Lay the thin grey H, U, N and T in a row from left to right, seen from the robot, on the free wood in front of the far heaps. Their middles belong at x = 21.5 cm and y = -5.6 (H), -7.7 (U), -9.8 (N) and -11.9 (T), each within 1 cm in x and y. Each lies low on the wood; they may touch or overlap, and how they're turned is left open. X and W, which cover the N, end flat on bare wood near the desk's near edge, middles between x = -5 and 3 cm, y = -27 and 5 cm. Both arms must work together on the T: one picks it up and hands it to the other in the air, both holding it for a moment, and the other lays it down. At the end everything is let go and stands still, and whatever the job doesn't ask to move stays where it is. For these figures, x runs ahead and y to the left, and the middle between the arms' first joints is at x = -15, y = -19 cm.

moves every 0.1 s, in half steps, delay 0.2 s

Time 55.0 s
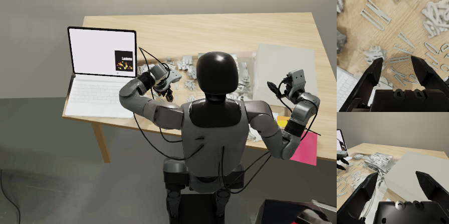C556 R605763463459528587591506541083e600769392 L500803470518597514566499425058e469750432

L501490490504488499500
L501490492505488497500e495504491
L501490492505488497500e493502491
L503492490503488494500
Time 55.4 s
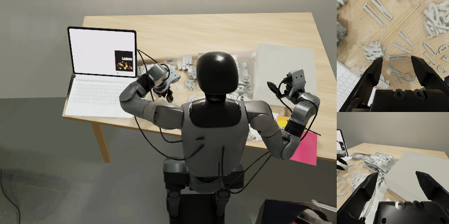C556 R605763463459528587591506541083e600769392 L499802468516597517572500430058e469753430

L505494495503490496500
L505494497503494496500
L506494501
L504494503
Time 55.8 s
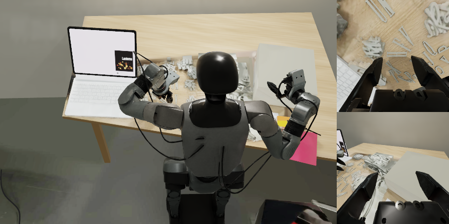C556 R605763463459528587591506541083e600769392 L499802466515597519576501435058e468753428

L504496503
L503496505
L501496504
L502496502
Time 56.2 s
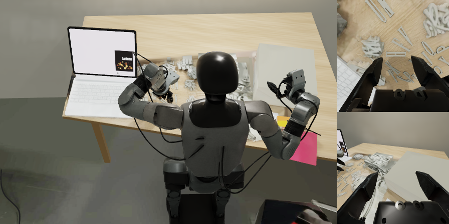C556 R605763463459528587591506541083e600769392 L499801466516597519577500436058e468753428

hold
hold
hold
hold
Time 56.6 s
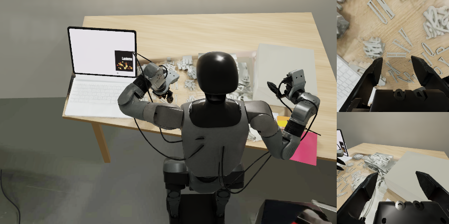C556 R605763463459528587591506541083e600769392 L499801467516597520577500436058e468753428

L500512498
L500520498
L500524498
L496522499
L496520499e494486501
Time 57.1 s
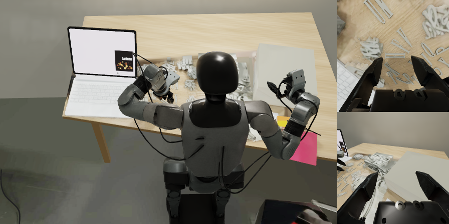C556 R605763463459528587591506541083e600769392 L500803466517596520576499436058e468754428

L496518501e492482503
L499518496
L503520496
L498516498
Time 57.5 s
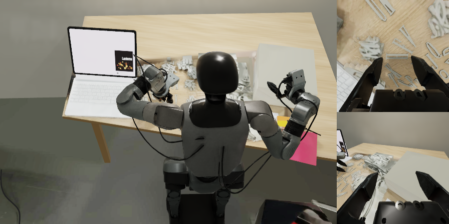C556 R605763463459528587591506541083e600769392 L499805466516596521576501435058e467752427

L496512499
L496506499e499492504
L496506499e499492504
L498504498
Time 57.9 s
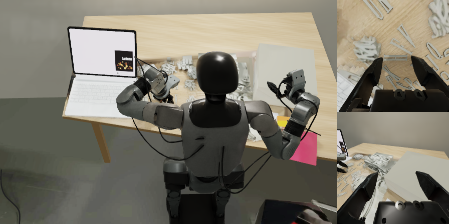C556 R605763463459528587591506541083e600769392 L500807466517596521576501435058e467752427

L498504500
hold
hold
hold
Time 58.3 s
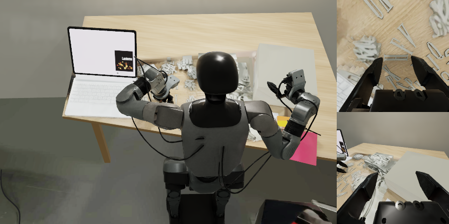C556 R605763463459528587591506541083e600769392 L500807466517596520576500435058e466751427

L498502500498498502489
L498502500498498502489
L496502497498500502494
L498502498
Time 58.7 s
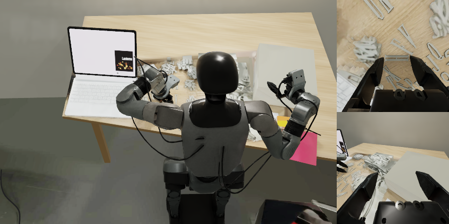C556 R605763463459528587591506541083e600769392 L500807466517596520577500436052e466751427

L498502498
L498502498
L498492498500500502506
L498482498
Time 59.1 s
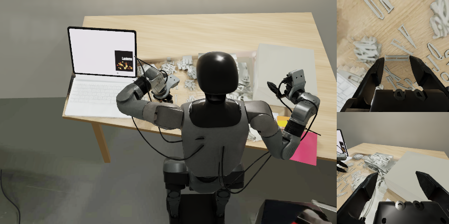C556 R605763463459528587591506541083e600769392 L500807466517597520577500436051e467751428

L500464498
L506446503
L507456505e493470507
L507476505e494476503
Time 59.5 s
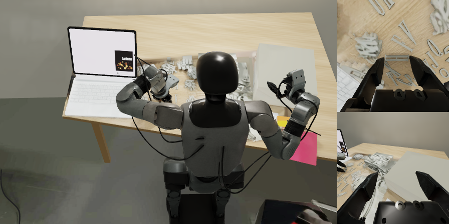C556 R605763463459528587591506541083e600769392 L499804465514597519577501436051e466750428

L510494501
L510498501
L507494505
L505494505
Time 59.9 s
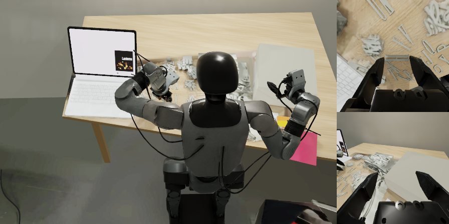C556 R605763463459528587591506541083e600769392 L499801465514597519577501436051e466747429

L505494505
L503494505
L502496502
hold
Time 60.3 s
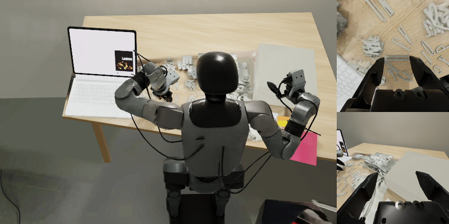C556 R605763463459528587591506541083e600769392 L499801466515597519577501436051e466747429

hold
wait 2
L502500516500514500500
L502500531500530500500
L494504544501538504500
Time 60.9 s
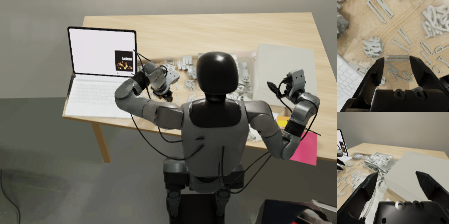C556 R605763463459528587591506541083e600769392 L500800466518597519575499434051e466746430

L492510541499540506500
L490510541499540506500
L492510541499540506500
L492510541499542506500
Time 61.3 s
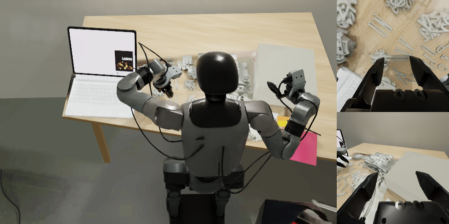C556 R605763463459528587591506541083e600769392 L501799473522596516560499420051e468742433

L492508543501542506500
L490506545501540506500
L490504545501540506500
L488504543501540506500
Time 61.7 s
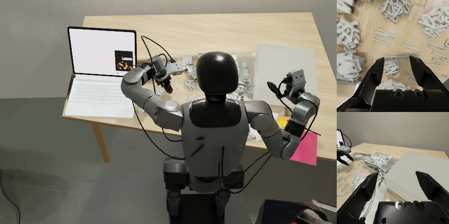C556 R605763463459528587591506541083e600769392 L502800480525596509537499407051e472740438

L486504541503540506500
L487512537503532506500
L488516531501522504500
L485514524501512504500
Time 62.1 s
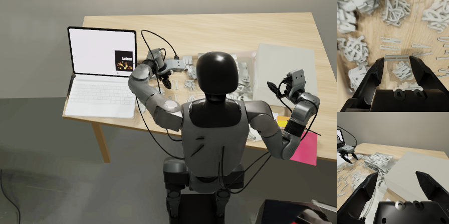C556 R605763463459528587591506541083e600769392 L503801486527596503513499401051e478741442

L482516514501504504500
L483518506
L488518500
L490516501
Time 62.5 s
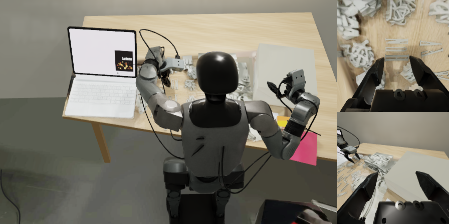C556 R605763463459528587591506541083e600769392 L503804490528596502505500400051e484744445

L490516501
L492518503
L492516503
L490510503
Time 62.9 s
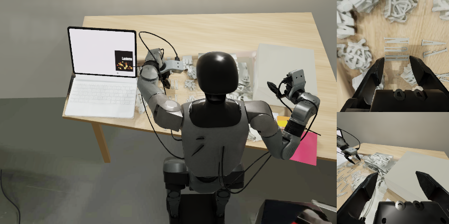C556 R605763463459528587591506541083e600769392 L503806490528596501505500400051e485745445

L488504500501498506500
L490504501
L490504499
L492504499
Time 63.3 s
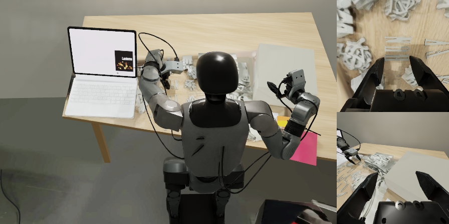C556 R605763463459528587591506541083e600769392 L502807490527596502506501400051e486746445

L494502501
L494500501
L496500501
hold
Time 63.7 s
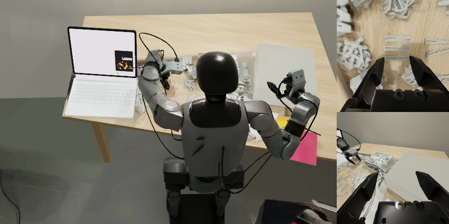C556 R605763463459528587591506541083e600769392 L502807490526597502505500400051e486746445

hold
hold
L500500500500500500514
L500500500500500500507
hold
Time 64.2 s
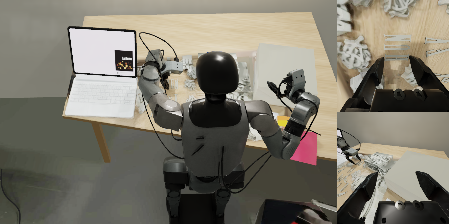C556 R605763463459528587591506541083e600769392 L502807490525597502505501400053e486746445

hold
hold
hold
hold
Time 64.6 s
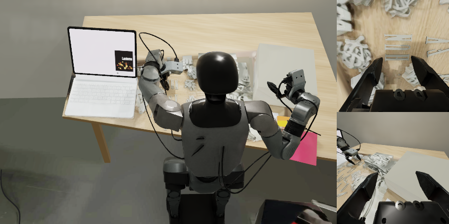C556 R605763463459528587591506541083e600769392 L501807490525597502506501400058e484745445

L499474492
L496448485
L499454478503488494500
L510474471508476485500
L507490465511464481500
L509492461513462480500
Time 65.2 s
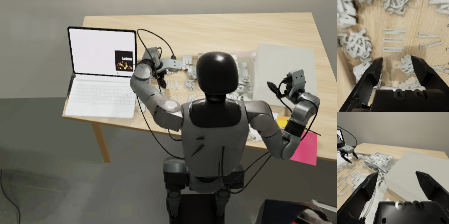C556 R605763463459528587591506541083e600769392 L497802487525597506514503401058e476741440

L507492461513462480500
L505490460515462480500
L504488460515462480500
L503486462515462482500
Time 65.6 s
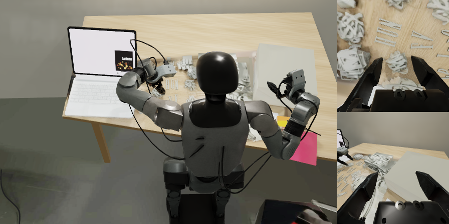C556 R605763463459528587591506541083e600769392 L495802480530594518536506407058e466740432

L503486464515462480460
L499486464517462480460e473500436
L499486464517462480473e475494434
L502478470521462481492
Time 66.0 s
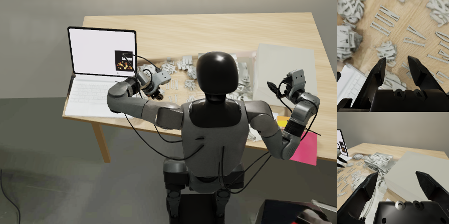C556 R605763463459528587591506541083e600769392 L492803471531590531559507420034e459739421

L499474476521462481500
L498482469519462480500
L498484469519460480500
L496486467519460480500
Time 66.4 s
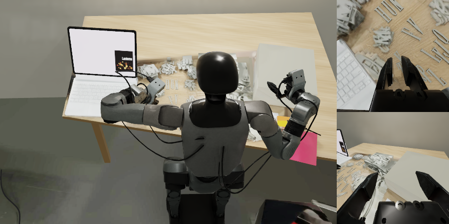C556 R605763463459528587591506541083e600769392 L489803463528584546578507438016e456736410

L496488467517462482500
L496490469514468484500
L497492475512474488500
L498494484507484491500
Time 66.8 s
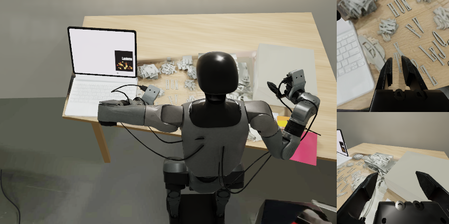C556 R605763463459528587591506541083e600769392 L486802456522577559591505459016e455731404

L500496486505488493500
L498498484503488494500
L499500480503488494500
L499498480503490494500
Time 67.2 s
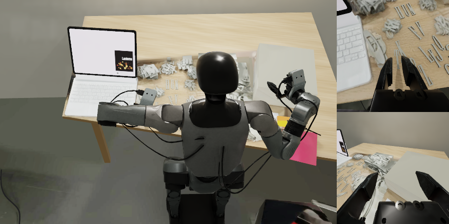C556 R605763463459528587591506541083e600769392 L485801454518573566596501472016e455730402

L499498482503490496500
L499498482503490496500
L500500482503492496500
L504502484501496496500
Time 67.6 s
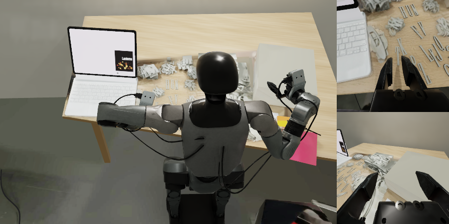C556 R605763463459528587591506541083e600769392 L484801452515571568598500478016e455730402

L506502489
L505502491
L505502491
L505502491
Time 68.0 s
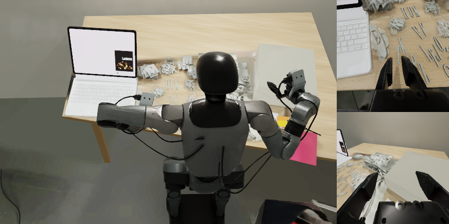C556 R605763463459528587591506541083e600769392 L483800451514570570598500481016e455731401

L505502491
L505502493
L501500496
hold
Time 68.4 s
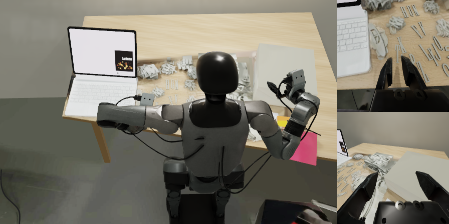C556 R605763463459528587591506541083e600769392 L484801450514571569598499481016e455731401

hold
hold
hold
L500512500
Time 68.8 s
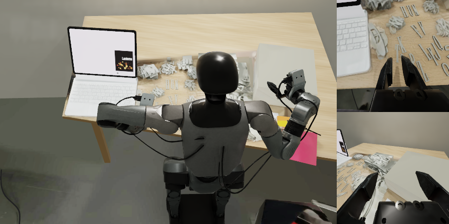C556 R605763463459528587591506541083e600769392 L484801450514571569598499481016e455731401

L502520500
L500524502
L496522501500502502500
L496518501
L498516502
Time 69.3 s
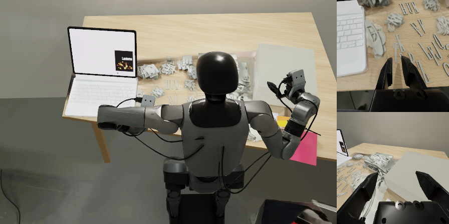C556 R605763463459528587591506541083e600769392 L485803450515570569598498481016e455734401

L498516502500502502500
L498516502
L498514502
L500508502
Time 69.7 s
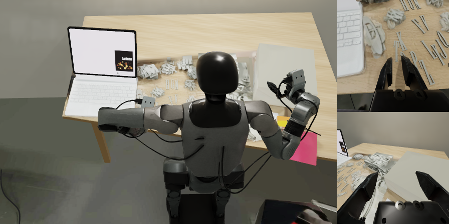C556 R605763463459528587591506541083e600769392 L485806450516571569598498480016e455736401

L498504502
L498504500
L498504500
L498504500
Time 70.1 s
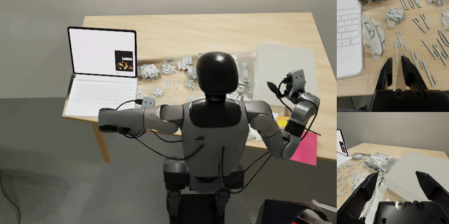C556 R605763463459528587591506541083e600769392 L485807450516570570598499479016e455737401

L498504500
L498504498
L498504498
L498504498
L498504498498502500490
L498504498498502500490
L499504496
L499504496
